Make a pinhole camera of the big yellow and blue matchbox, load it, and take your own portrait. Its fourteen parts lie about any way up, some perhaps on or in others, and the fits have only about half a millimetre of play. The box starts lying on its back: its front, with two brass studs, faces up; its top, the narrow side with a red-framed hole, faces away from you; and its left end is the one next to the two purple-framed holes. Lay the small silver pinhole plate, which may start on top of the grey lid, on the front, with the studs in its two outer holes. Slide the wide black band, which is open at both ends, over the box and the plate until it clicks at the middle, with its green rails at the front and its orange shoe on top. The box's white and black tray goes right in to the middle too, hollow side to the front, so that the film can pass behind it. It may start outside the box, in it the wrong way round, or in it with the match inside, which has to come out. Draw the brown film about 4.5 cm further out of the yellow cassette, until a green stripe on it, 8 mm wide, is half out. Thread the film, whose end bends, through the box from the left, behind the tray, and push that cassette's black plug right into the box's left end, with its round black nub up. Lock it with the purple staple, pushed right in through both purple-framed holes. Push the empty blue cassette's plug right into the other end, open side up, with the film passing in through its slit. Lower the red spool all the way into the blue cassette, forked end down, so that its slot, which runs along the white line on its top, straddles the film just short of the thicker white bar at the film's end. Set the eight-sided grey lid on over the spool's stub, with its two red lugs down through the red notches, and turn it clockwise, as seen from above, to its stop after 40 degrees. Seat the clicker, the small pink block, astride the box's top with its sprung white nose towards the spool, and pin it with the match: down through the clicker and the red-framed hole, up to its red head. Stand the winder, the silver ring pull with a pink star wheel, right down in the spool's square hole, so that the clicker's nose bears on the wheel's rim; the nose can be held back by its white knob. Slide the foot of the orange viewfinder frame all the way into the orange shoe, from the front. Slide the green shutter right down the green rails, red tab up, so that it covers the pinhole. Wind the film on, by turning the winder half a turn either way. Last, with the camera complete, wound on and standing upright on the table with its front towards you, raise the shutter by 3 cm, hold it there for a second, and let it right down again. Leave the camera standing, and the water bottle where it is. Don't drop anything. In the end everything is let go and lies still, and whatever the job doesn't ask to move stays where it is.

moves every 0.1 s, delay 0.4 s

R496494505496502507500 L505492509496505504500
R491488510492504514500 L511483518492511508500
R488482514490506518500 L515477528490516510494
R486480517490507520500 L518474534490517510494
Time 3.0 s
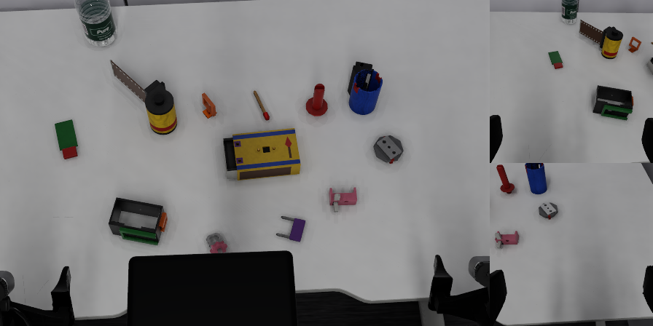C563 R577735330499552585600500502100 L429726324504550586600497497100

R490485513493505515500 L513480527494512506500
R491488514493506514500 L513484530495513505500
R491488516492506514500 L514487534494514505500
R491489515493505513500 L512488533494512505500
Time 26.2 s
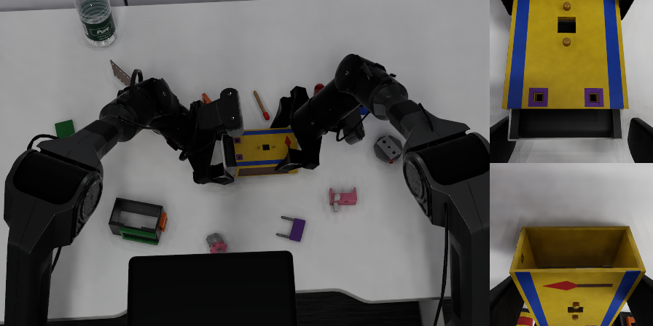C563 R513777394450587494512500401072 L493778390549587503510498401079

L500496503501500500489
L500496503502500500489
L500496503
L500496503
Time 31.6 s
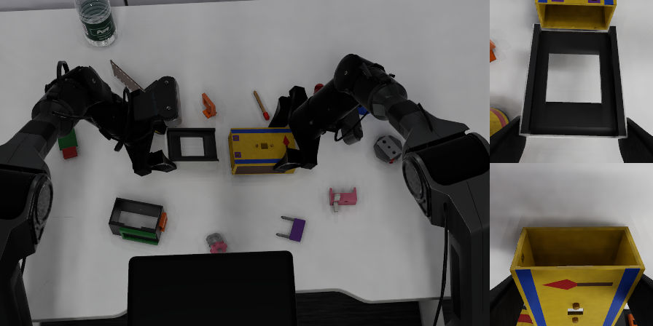C563 R513777394450586494511500401072 L469768389549587505511500401065

R495501500501500495510
R495499500500500499506
R489490501
R487485502502501504500
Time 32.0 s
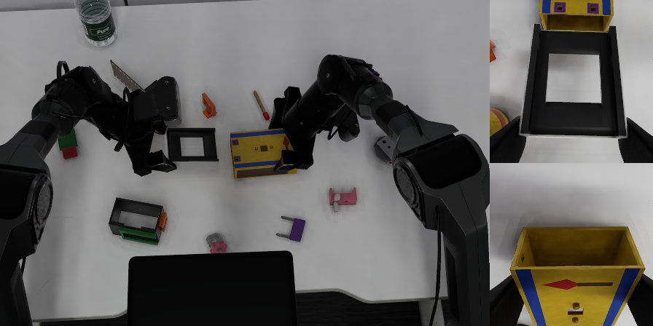C563 R513779394465594495511499401075 L469768389549587505511500401065

R486484503503501504500
R490475503503500504500
R496467503502500503500
R500462502501500503500
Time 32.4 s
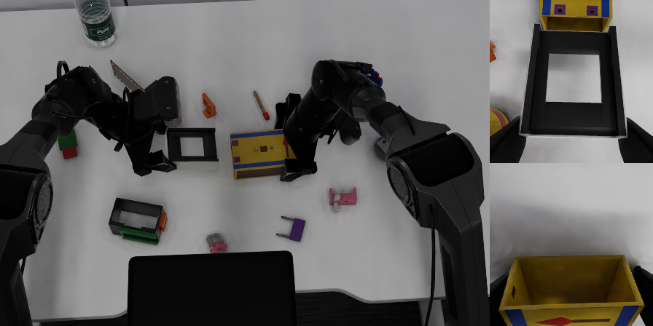C563 R516783393469595493512497401082 L469768389549587505511500401065

R503462500
R504474500
R503485501
R501492501
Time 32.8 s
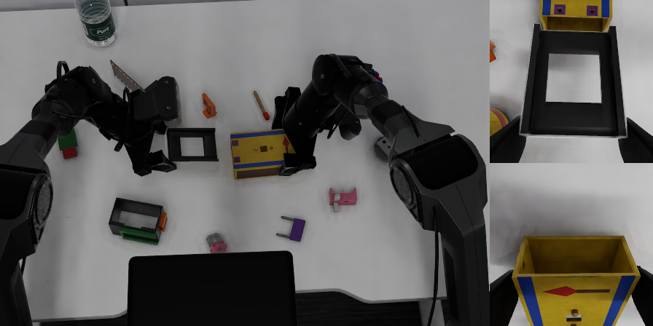C563 R514775393468594495512499401082 L469768389549587505511500401065

R501494502
R501495502
R500495502
R500495502
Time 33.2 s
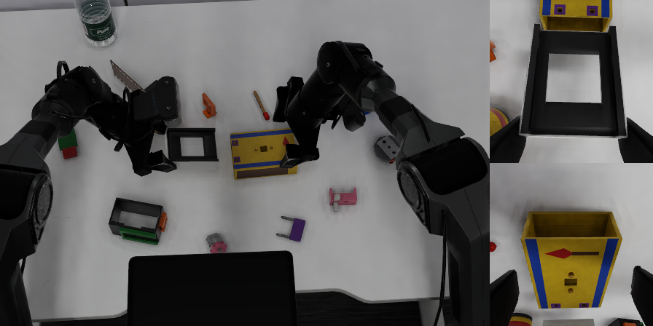C563 R515770393467594494512498401082 L469768389549587505511500401065

R500496501
R500498501
hold
hold
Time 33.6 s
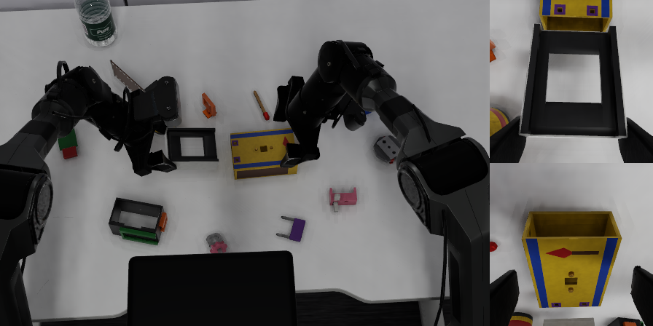C563 R515769393466594495512499401082 L469768389549587505511500401065

hold
R498488491505498505500 L503495497495494498490
R495477482509496510500 L506490493490489495490
R495479484509497510500 L506490494490490495490
R492476486511497513500 L508486491488489494490
R491473483512497514500 L509483490487487493490
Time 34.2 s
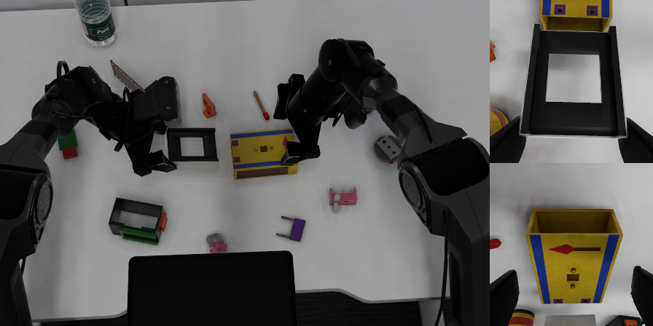C563 R516768393466594495512499401082 L469768389549587505512499401065

R493479487510497511500 L508484492489489494490
R492476486511497512500 L508482492489488493490
R492473483512496514500 L509481490487486493490
R494480486510497511500 L508483491489489494490
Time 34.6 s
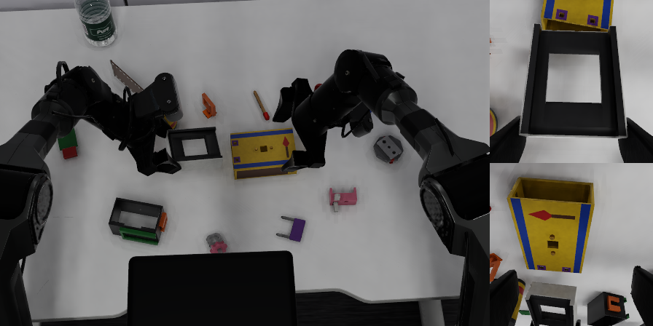C563 R514759386453588502516511402082 L471767387553585501525486404065

R494477486511497512500 L508482490488488493490
R493473483512497514500 L509481489487487493490
R495478487510498511500 L508483491490490494490
R494475486511498512500 L508482491489489493490
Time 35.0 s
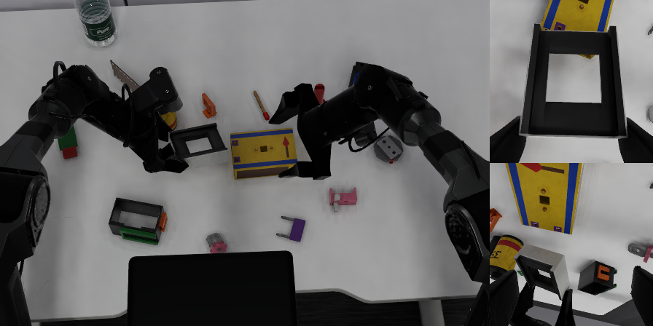C563 R512751380442581507518522404082 L473764386557582500536475410065

R494473483512498514500 L509481490487487493490
R495479487510498511500 L508483491489489494490
R494476486510498512500 L508482490488488493490
R494473483511497513500 L509481489488487492490
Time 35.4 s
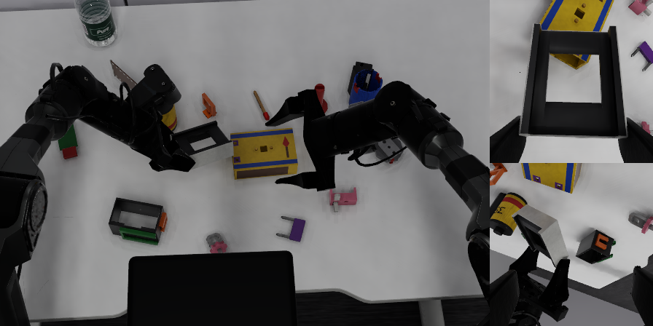C563 R510741374430570513518535408082 L475760383562578498546462420065

R496479486509498511500 L508483491490490493490
R495476485510498512500 L508482491489489493490
R494472480511497514500 L509480490487488493490
R495477483509497511500 L508482491489490494490
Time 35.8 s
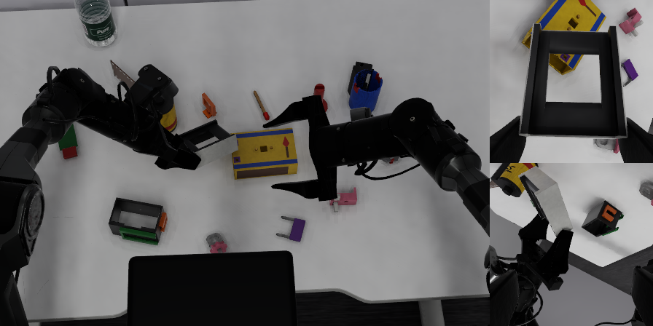C563 R509732368420557518515548413082 L478756381567574498554449433065

R496487490505498507500 L509481490488488493490
R498497496501499503500 L510480489487487492490
R499502498 L511478488485484491490
R499502499 L511477489484483491490
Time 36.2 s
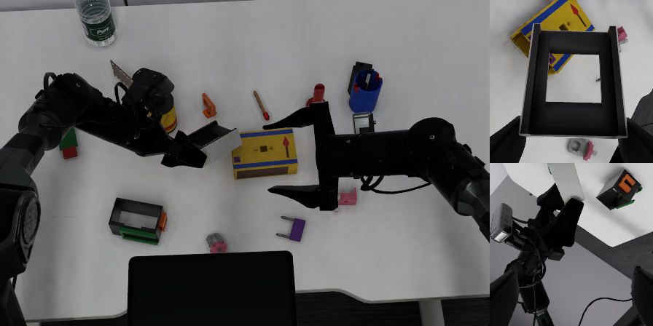C563 R508723362412543521510559420082 L480753379571570499560439448065

R500502499 L511477489484483491490
R500502499 L512477490485483491490
R500502499 L513477490485483491490
L513477490485482491490
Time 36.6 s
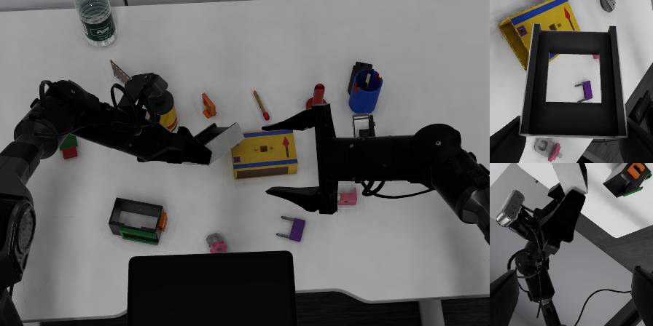C563 R507722361411541521510560421082 L482748376576565501562427469065

L513478490484482491490
L512478490484482491490
L512478490485483492490
L512478490485483492490
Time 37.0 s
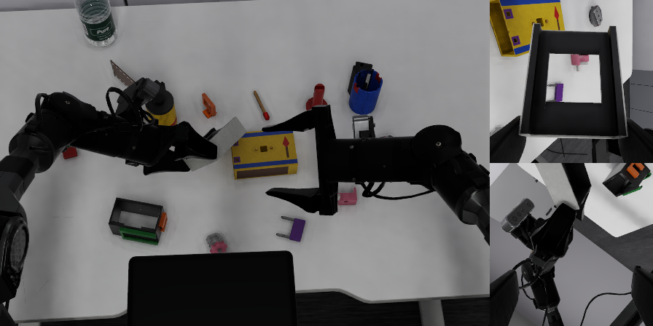C563 R507722361411541521509560421082 L485743373581558506558419495065

L512478490485483491490
L512478490484482491490
L511478490484482491490
L511478490485483491490
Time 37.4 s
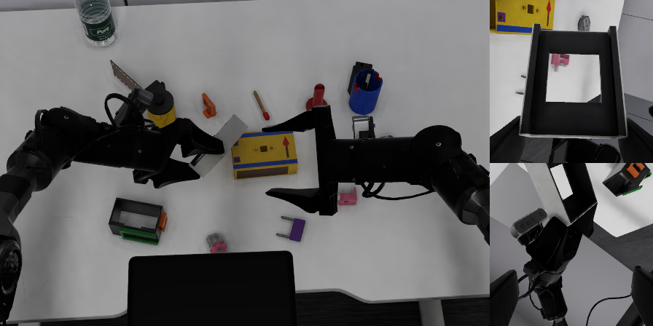C563 R507722361411541521509560421082 L487739370583554512551416519065

L511478490485483491490
L511479490485483492490
L511479490484482492490
L510479490484482492490
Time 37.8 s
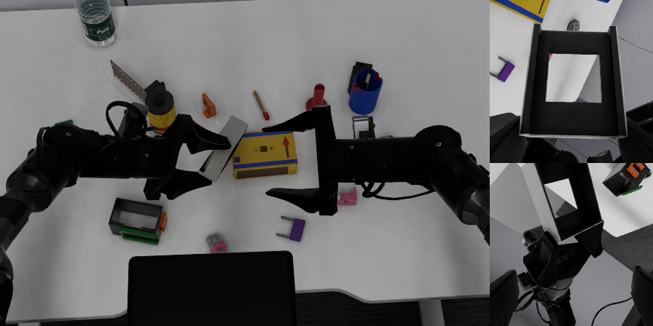C563 R507722361411541521509560421082 L491733367585549521536418545065

L507484494489488493490
L506485494490489494490
L506486494491490494490
L507485493491489494490
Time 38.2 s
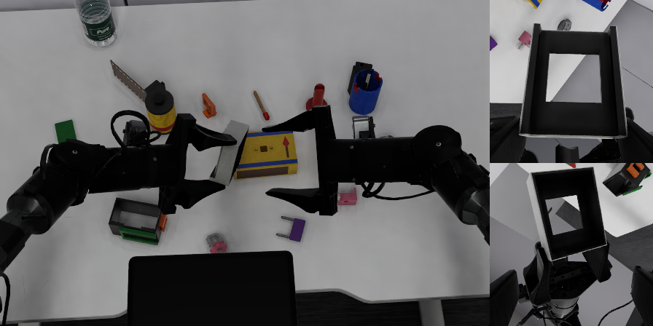C563 R507722361411541521509560421082 L494728363583547530518426564065

L505489494495493496490
L504490495496494497490
L503490495495494497490
L504489494494493497490
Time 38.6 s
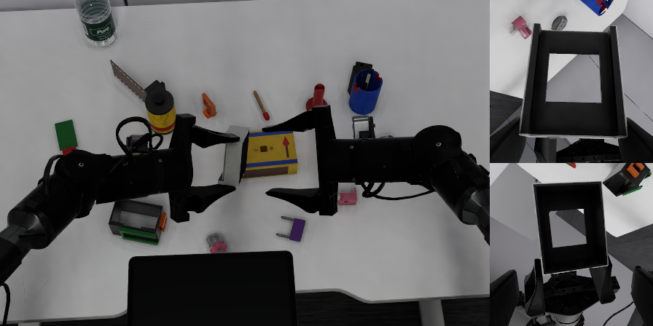C563 R507722361411541521509560421082 L496725362582545534507432573065

L504488494494493496490
L504488496496494497490
L503489498499497498490
L502491499
